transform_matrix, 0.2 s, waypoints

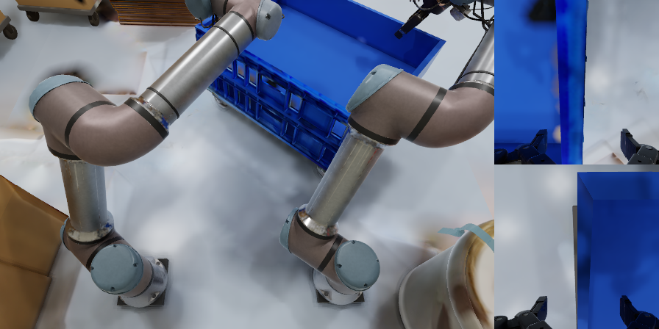R 722 -552 364, 26 29 -92, -74 68 0, 87. L 655 40 365, 21 23 -95, -74 67 0, 87. Camera -150 -43 1012, 49 1 -87, -1 -100 -2
right matrix: -0.624 -0.737 0.260 0.722 -0.679 0.676 0.287 -0.552 -0.387 0.002 -0.922 0.364; gripper: 0.087
left matrix: -0.637 -0.742 0.208 0.655 -0.705 0.670 0.233 0.040 -0.312 0.002 -0.950 0.365; gripper: 0.087

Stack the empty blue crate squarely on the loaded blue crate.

right matrix: -0.623 -0.738 0.260 0.715 -0.680 0.675 0.287 -0.556 -0.387 0.002 -0.922 0.386; gripper: 0.088
left matrix: -0.638 -0.742 0.207 0.648 -0.704 0.671 0.233 0.035 -0.312 0.002 -0.950 0.388
